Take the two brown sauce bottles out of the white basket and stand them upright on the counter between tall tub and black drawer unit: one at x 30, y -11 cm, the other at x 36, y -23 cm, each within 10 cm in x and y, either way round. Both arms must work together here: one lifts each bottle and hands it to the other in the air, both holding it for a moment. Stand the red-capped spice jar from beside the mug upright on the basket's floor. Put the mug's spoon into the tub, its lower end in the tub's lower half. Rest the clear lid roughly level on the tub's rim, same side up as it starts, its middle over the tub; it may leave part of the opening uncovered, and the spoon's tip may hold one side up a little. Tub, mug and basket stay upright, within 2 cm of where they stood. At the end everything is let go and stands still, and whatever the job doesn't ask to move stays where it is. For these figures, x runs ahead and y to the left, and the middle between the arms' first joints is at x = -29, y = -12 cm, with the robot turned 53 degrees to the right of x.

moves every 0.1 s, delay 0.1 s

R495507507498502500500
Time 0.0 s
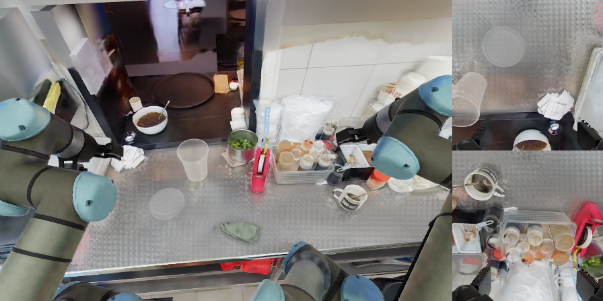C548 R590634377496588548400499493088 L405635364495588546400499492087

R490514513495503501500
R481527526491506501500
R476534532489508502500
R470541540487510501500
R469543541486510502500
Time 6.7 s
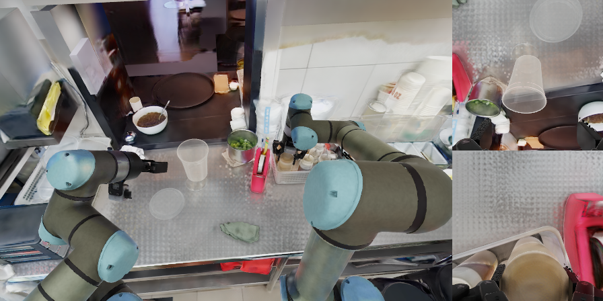C548 R558704415500600500404500528061 L437646368519575564403505523087

R500478500 L521507501504506498500
R500458500 L541514503508511496500
R500446501 L551517504510513495500
R500432501 L562522505512516495500
R500425500 L565523505513517495500
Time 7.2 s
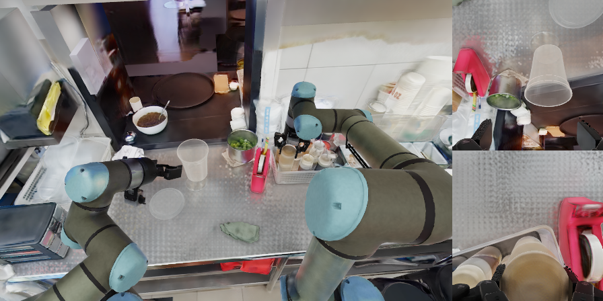C548 R558687415500600499404500528060 L454652370533565568408507538087

R494422497 L568524505513518495500
R489423495 L567524504513518495500
R466443484501502499490 L564522504512517495500
R449461476501503499490 L560522503512516495500
R432481467500503500490 L547517503509512496500
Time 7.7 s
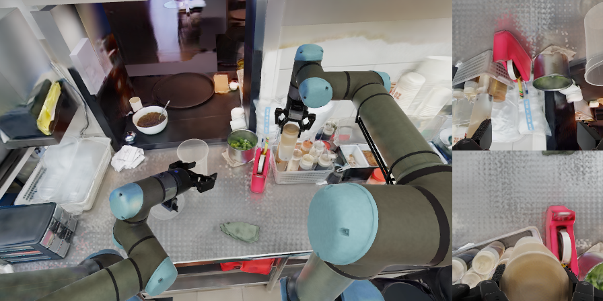C548 R551660412500600500404500529060 L481661373554549569420503560087

R432487467500503500490 L536514502507510498500
R430491466500503500490 L518506501503505499500
R431492466500503500490 L508504500
R434492467500503500490
R436492469501503500490
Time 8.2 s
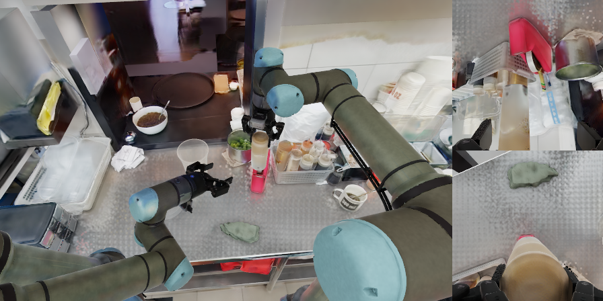C548 R518654394500600499406501534060 L492665374562542566427501569087

R449493476
R461495482500502500490
R481497491
R491498496
hold
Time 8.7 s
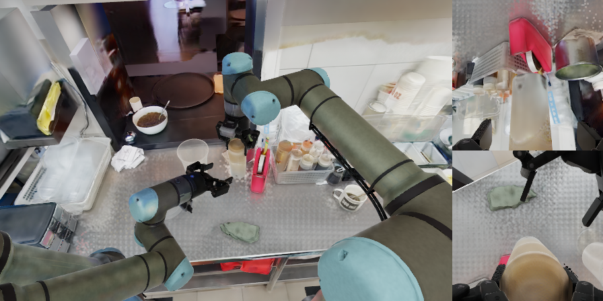C548 R503653386500600500407501537060 L492665374562542566427501569087

hold
L507501506
L514502512
L523503521
L526503525
L525502525
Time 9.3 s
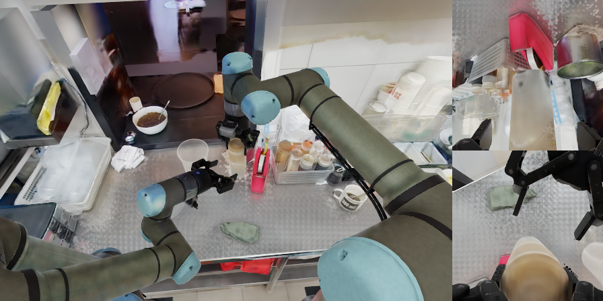C548 R503652386500600500407501537060 L497666379562542566427501569087

L521500521
L517499517
L516500516
L510501510500500500460
L504500505500500500460
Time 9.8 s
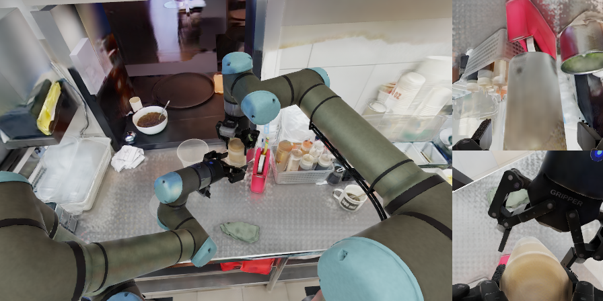C548 R503652386500600500407501537060 L506666388562542566427501569087

L500500501500500500460
L500500501500500500460
L500500501500500500460
L500500501500500500460
L500500501500500500460
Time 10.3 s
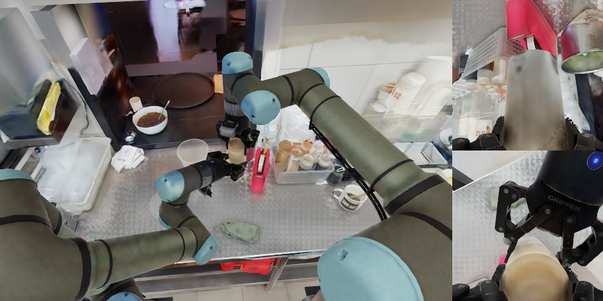C548 R503652386501600500407501537060 L506666389563542566427501569061

hold
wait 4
R500500499500500500528
R500500499500500500528
R500500499500500500528
R500500499500500500523
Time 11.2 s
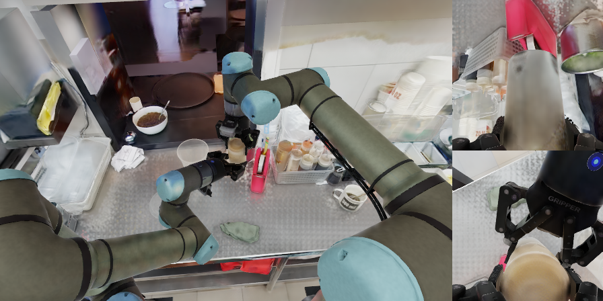C548 R503652386500600500407500537078 L506667389563542566427501569061

R500488500500500500510
R500476500
R510472508500496500500 L493500491500499500490
R519480515500493500500 L485500481500498500490
R531498524500490500500 L464502477500496500490
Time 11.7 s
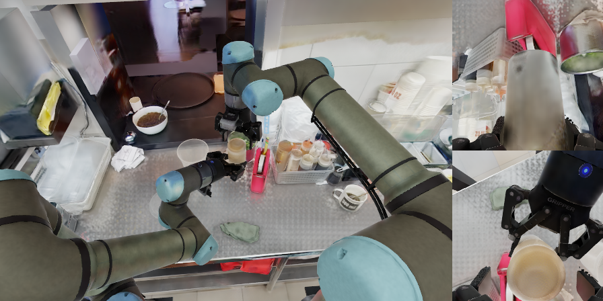C548 R506645388500600500406500533088 L504667386562542566427501568061

R534512527500489500500 L450503482500495500490
R538523530500488500500 L434506496500494500490
R538524530500487500500 L430507506500494500490
R538524529500487500500 L426509514500494500490
R538524529500487500500 L427509513500494500490
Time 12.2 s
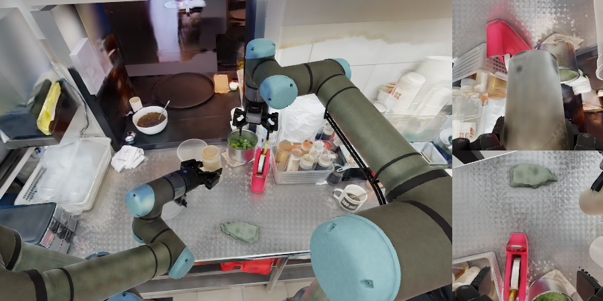C548 R522652401500600500401500515088 L477669384556543571421501561061

R538524529500488500500 L427511513500494500490
R538524529500488500500 L427512512500494500490
R537524529500488500500 L427514511500494500490
R537524529500487500500 L427514510500494500490
R538524530500487500500 L428516509500494500490
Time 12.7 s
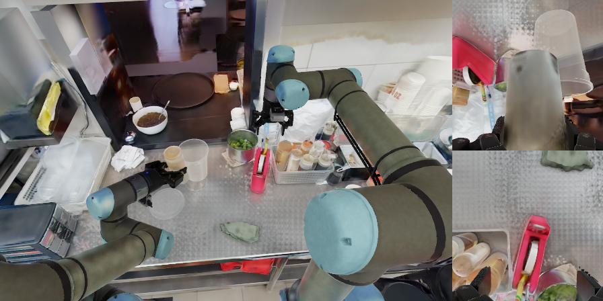C548 R536661413500600500400500498088 L447674387549543576416501554061

R538524529500487500500 L428517509500494500490
R538524529500488500500 L429520507500494500490
R537525528500488500500 L429520507501494500490
R534530526500489500500 L429522505501494500490
R532534525500490500500 L429522505500494500490
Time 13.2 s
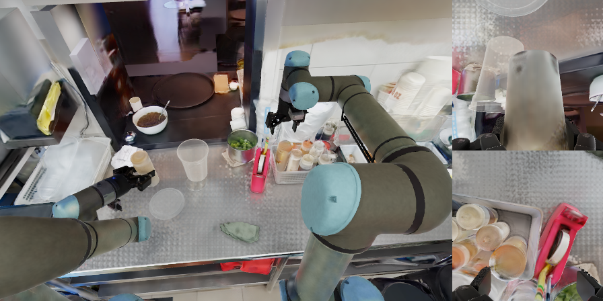C548 R554673428500600500403500476088 L411683390541542581411500545061

R522542517500493500500 L432528504500494500490
R514547511499496500500 L435533505500494500490
R505544503 L454546503500496500490
R503537502 L472555502
R501521500 L492551500
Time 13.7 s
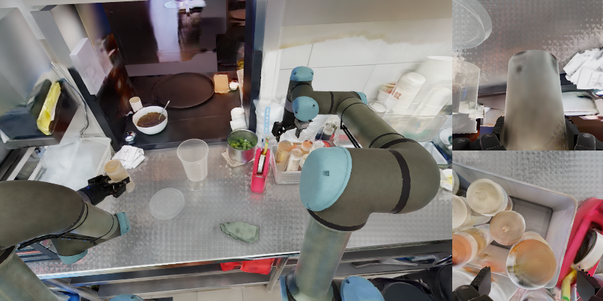C548 R559691433500600500405500470088 L387700391535542584408500538061

R501509501 L497540500
L501519500
L500509500
hold
hold
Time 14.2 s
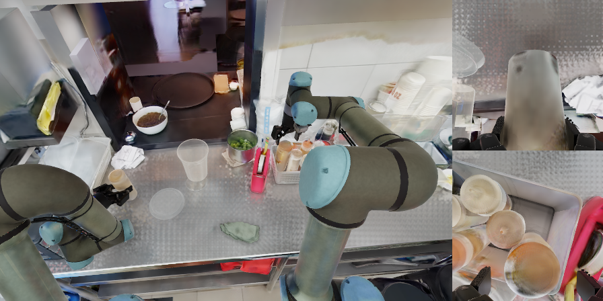C548 R560693433500600500405500470088 L386710391535542584408500538061

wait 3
R500510499 L501507500
R500520499 L501513500
R500528498 L501517500
R501527499 L500514500
R501518499500500500460 L500512500
R500508500500500500460 L500511500
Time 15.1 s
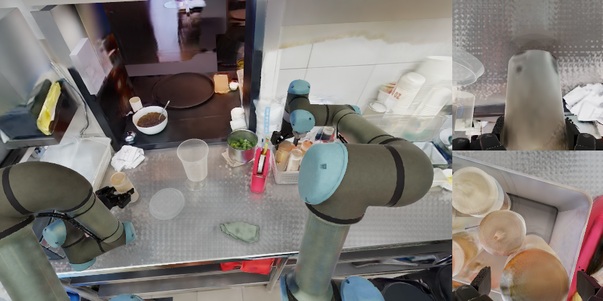C548 R560703432500600500405500470088 L386716391535542584408500538061

R500501500500500500460 L500507500500500500527
R500501500500500500460 L500503500500500500527
R500501500500500500460 L500500500500500500527
R500501500500500500460 L500500500500500500520
R500500499500500500460 L500500500500500500507
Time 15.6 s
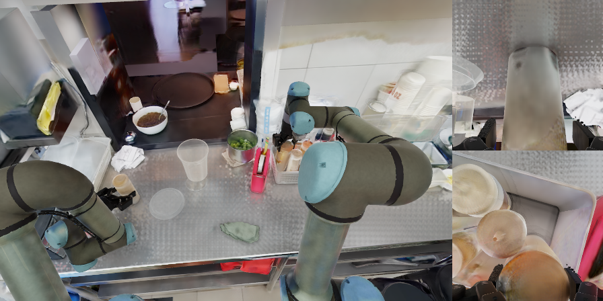C548 R560703433500600500405500470065 L386718391535542584408500538087

R500500499
hold
R499489499 L498489496
R499478499 L496477492
R500459500 L493456484
R500448501 L491444480
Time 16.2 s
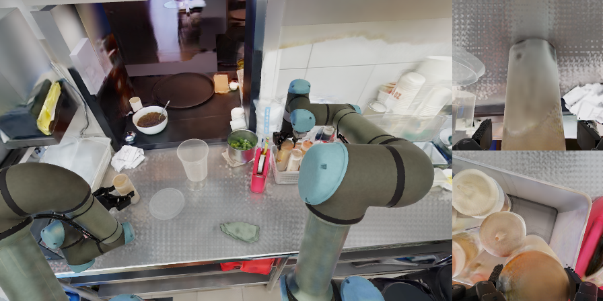C548 R560697432500600499405500470065 L385711388535543583408501538087

R500434501 L492433477
R500427500 L495430476
R496423497 L521442482500502500500
R492424494501502500490 L545455488500505500500
R473441480501509500490 L568472496500507500500
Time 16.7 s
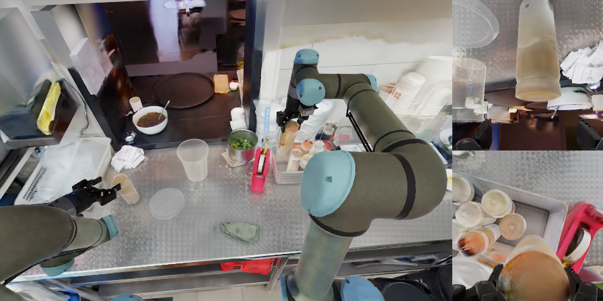C548 R559667431500600499404500470065 L390684380537542583409501541087

R457457468501515500490 L571476498500507500500
R443479456500519500490 L574480499500507500500
R441487455500519500490 L573480499500507500500
R440493454500520500490 L574482497500507500500
R439492454501520500490 L574484496500507500500
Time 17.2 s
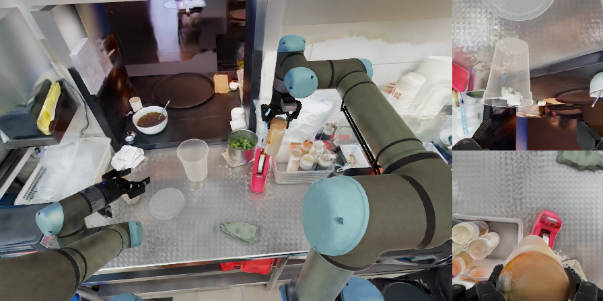C548 R537655414500600500400500497065 L423674380546542578414500550087

R440492453500520500490 L574486494500507500500
R440493453500520500490 L574488493500507500500
R443493455500519500490 L575490491500507500500
R444494457501518500490 L575491490500507500500
R456494466500514500490 L574492489500507500500
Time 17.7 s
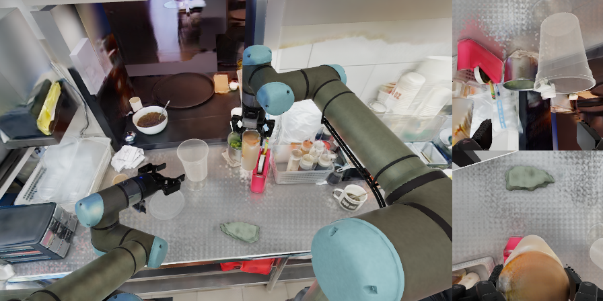C548 R511653393500600500404500527065 L456669379554542573420500560087

R467496474500511500490 L574493488500507500500
R484497487500506500490 L571494488500506500500
R493498494 L569494489500506500500
R500498500 L554495492500505500500
L541497494500504500500
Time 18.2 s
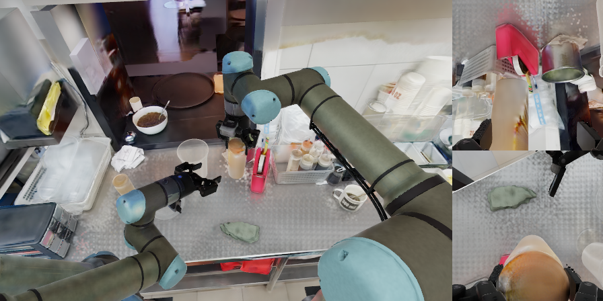C548 R503652386500600500407501537065 L485666375560542568425500567087

L520499497
L509500498
hold
hold
hold
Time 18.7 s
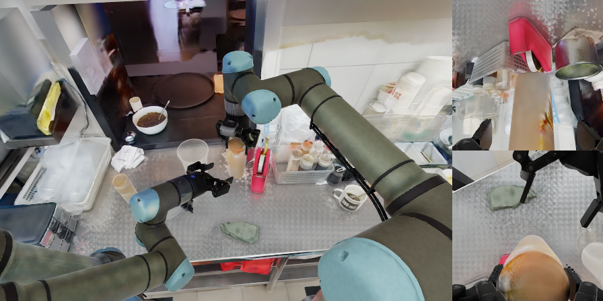C548 R503652386500600500407500537065 L493665374562542566427500568087

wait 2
L506501507
L512502513
L521502522
L524503525
L524502525
L521501521
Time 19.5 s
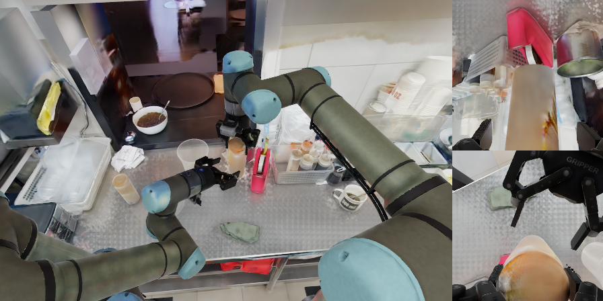C548 R503652386500600500407500537065 L500667383562542566427500568087

L518500517
L517500516
L510500510500500500460
L504500505500500500460
L500500501500500500460
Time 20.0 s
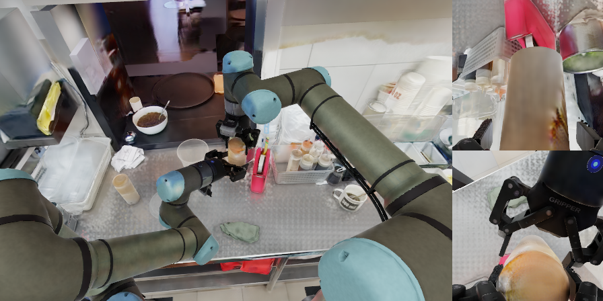C548 R503652386500600500407500537065 L506666389562542566427500568069

L500500501500500500460
L500500501500500500460
L500500501500500501460
L500501501500500501460
hold
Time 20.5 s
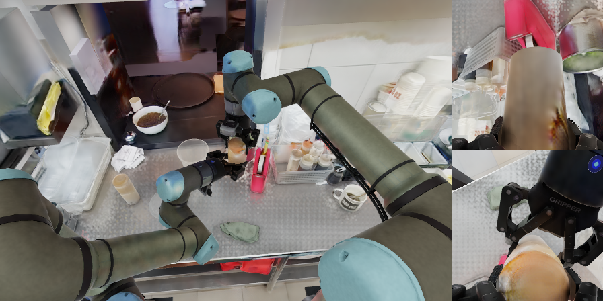C548 R504652386500600500407500537065 L506666389562542566427500569063

hold
hold
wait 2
R499500499500500500524
R499500499500500500524
R499500499500500500524
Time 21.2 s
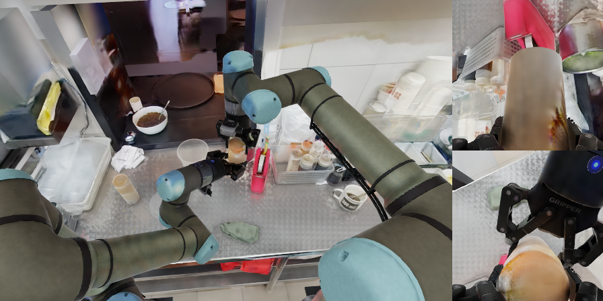C548 R503651386500600500407500537069 L506667389562543566427500568063

R500500500500500500519
R500487500500500500505
R500474500
R518472499499504502500 L492499490
R537482498498508503500 L484499480500498499490
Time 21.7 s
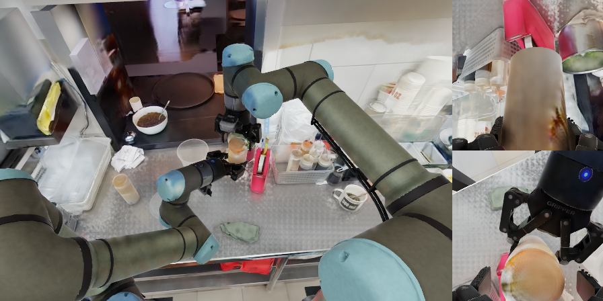C548 R504644386500600500407500537088 L506667389562543566427500568063

R560502496497513505493 L462501475500496499490
R567515495497515505493 L447503479500495500490
R573526494496516506489 L430506490500494500490
R572524495496516506500 L426507498500494500490
R572525495496516506492 L423509504500494500490
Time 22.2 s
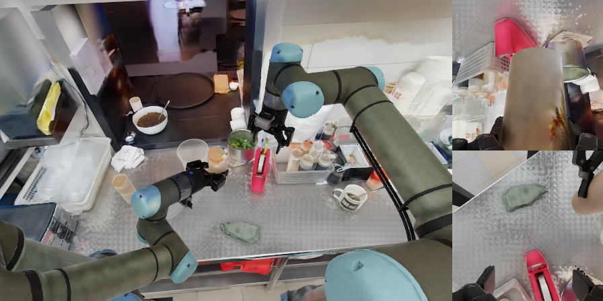C548 R534650385491599495418495557078 L482669381557543570422500563063

R572525496497516506500 L423508504501494500490
R573525495497516506493 L423510501501494500490
R573524495497516506500 L423511499500494500490
R573525495496517506493 L423513494500494500490
R572525495496517506495 L424514492500494500490
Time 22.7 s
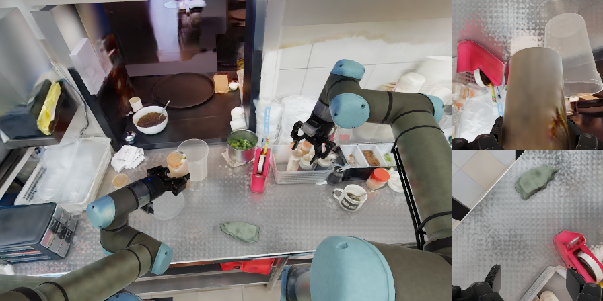C548 R563659384481598493434493575070 L451673380550543575417500556063

R572525495496516506492 L426517486500494500490
R572526494496516506495 L427518484500494500490
R573526494496516506492 L428519479500494500490
R573526494496516506495 L428520478500494500490
R573526495496516506492 L429520475500494500490
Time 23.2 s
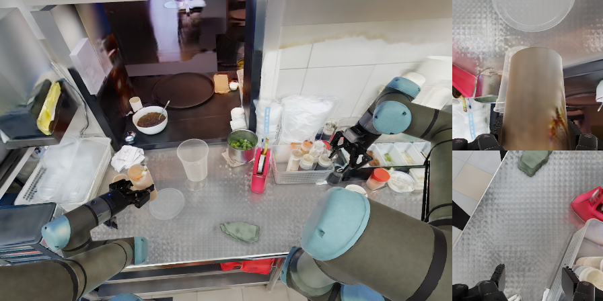C548 R599671383470595493458493591058 L415682370542543580412500547063

R573526495496516506500 L429520476500494500490
R573525496496517506492 L431524476500494500490
R573525496496516506500 L432528476500494500490
R573525496496516506492 L451543482500496500490
R574525495497516506500 L468554489
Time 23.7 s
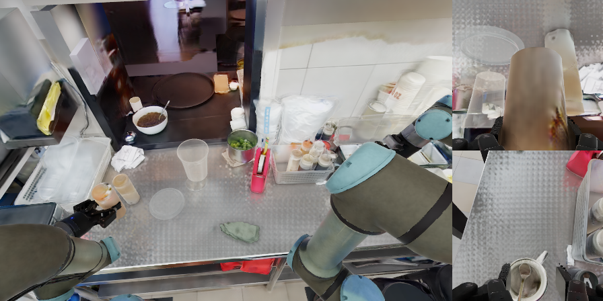C548 R628682382461592496480496598050 L387692360535543583408500539063

R566529495497516506493 L489553497
R558533495497515506500 L495542498
R528534498498509504500 L500521500
R505532500499504501500 L500509500
R491520500
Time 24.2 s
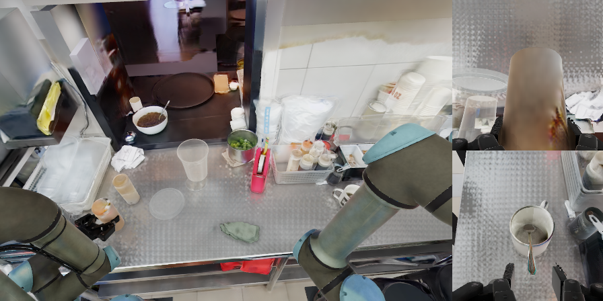C548 R651696381453588501501500600043 L382711357535543583408500538063

R496508500
hold
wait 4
R498506500 L500507500
R495512500 L500513500
R492518501500499500500 L501517500
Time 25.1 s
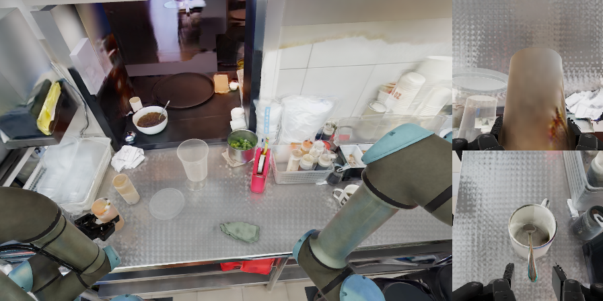C548 R649700381454589501501500600043 L382712357535543583408500538063

R490519501 L501515500
R491519501 L501513500
R491518500 L500512500
R494512501500500501460 L500508500500499500524
R496506501500500501460 L500504500500499500524
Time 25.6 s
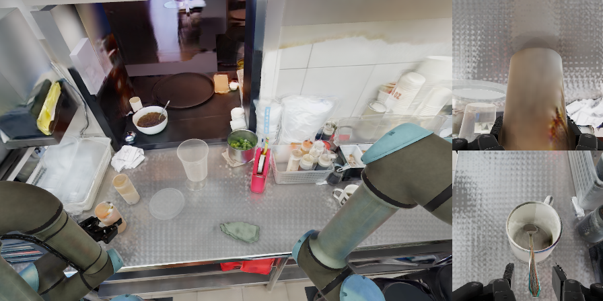C548 R646707381454589500500500600042 L382717357535543584408500538063

R499501501500500501460 L500501500500500500524
R500501500500500500473 L500501500500500499518
R500501500500500500488 L500501500500500500505
R500501500500500500489
R500500500499500500489
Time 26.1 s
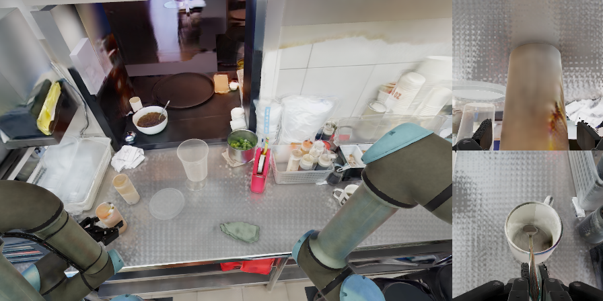C548 R646707381454589500500500600012 L382718358534542584407500538087

hold
hold
hold
hold
R503490500 L498487496
R507479499 L496475491
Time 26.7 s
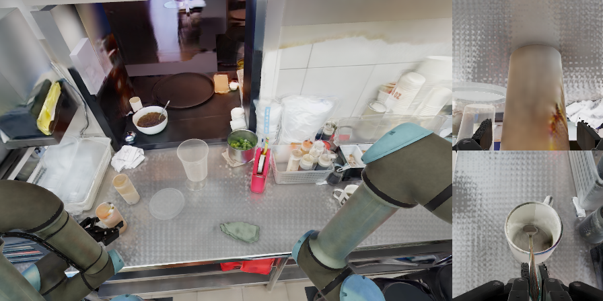C548 R646707381453589500500501600012 L382717357534543584407500538087

R509460500 L493454484
R509450500500501499490 L491443480
R502436501500503497490 L493432478499500501500
R496430500499505496490 L497430479497500502500
R481428503499506495490 L519450495489501506500
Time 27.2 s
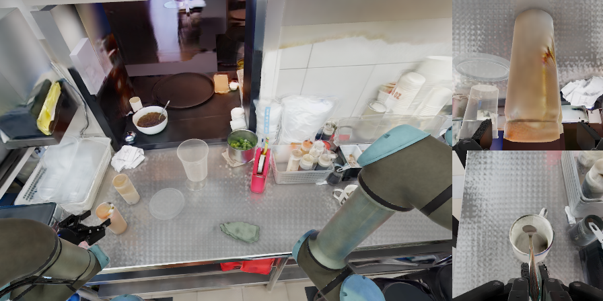C548 R648684381455590501503501600012 L380692349534544583407500538087

R472432506499505495490 L539471509482501509500
R453447511499505495490 L555493521477502511500
R443458515499505495490 L555498521477501512500
R433471517499506496490 L554505523477502512493
R432473517499506496490 L554510522477502512493
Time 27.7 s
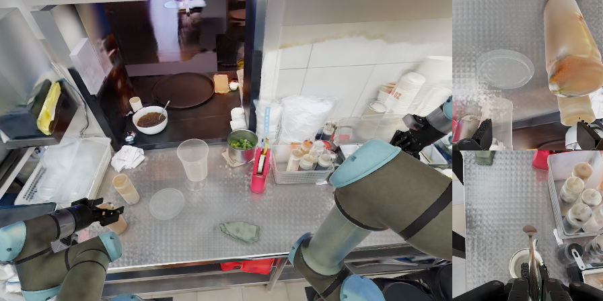C548 R627661385462593502511502599012 L400686356527573563408499540087

R431476517499506496490 L552517522477502511483
R430476518499505496490 L552521521478501511490
R430479518499505496490 L550525521478501511480
R429480518499505496490 L550526520477501512489
R429483519499505495490 L550527520477502512479
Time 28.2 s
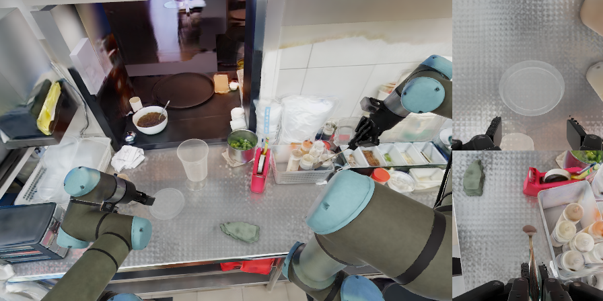C548 R596652392468595503520503598012 L423695367514594532409500542060

R428484519499505496490 L550527520477502512488
R428488518499505496490 L545537518480502510481
R428489518499506496490 L540545517481501509491
R428494518499505495490 L525559510488500506492
R428495519499505495490 L514564506493500504500
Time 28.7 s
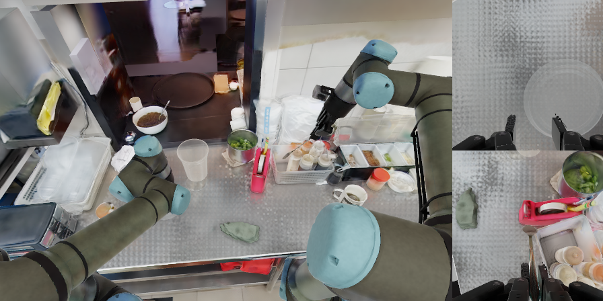C548 R563647399475597504528503596012 L442712376501600501410500544040

R428497519499505496490 L503556500
R427497519499506496490 L501544500
R427498519499506496490 L499522499
R427498519499505496490 L499511499
R428498519499505496490
